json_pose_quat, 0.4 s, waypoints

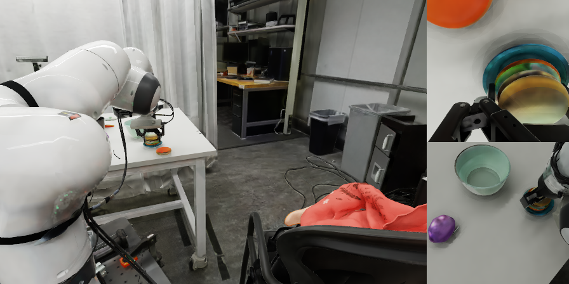R 705 -486 24, 24 -18 -95, 57 82 -1, 70. Camera -383 -33 465, 73 -57 -37, -62 -79 0
{"arm": {"position": [0.705, -0.486, 0.024], "rotation": [0.145, 0.293, 0.944, -0.050], "gripper": 0.070}}

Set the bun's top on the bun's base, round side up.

{"arm": {"position": [0.707, -0.488, 0.022], "rotation": [0.149, 0.293, 0.943, -0.051], "gripper": 0.083}}
